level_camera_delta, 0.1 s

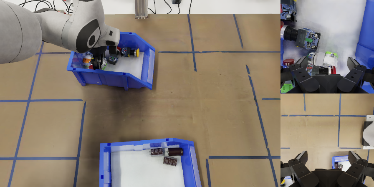R 372 409 172, 0 100 -3, 1 -3 -100, 85. L -168 735 456, -4 100 -8, -5 -8 -100, 84. Camera 794, 0 92 40, 100 0 0

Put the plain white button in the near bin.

L512514501496497497501
